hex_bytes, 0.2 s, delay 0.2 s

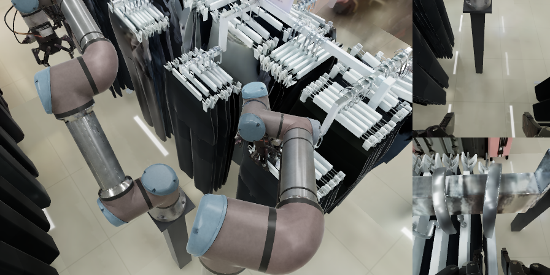R 225 993 536, 26 91 -33, -79 0 -62, 30. L -571 896 929, 26 91 -33, -78 0 -63, 88. Camera 2127, 0 84 55, 100 0 0

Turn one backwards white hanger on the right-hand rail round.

800800800800800800FF0800800800800800800000
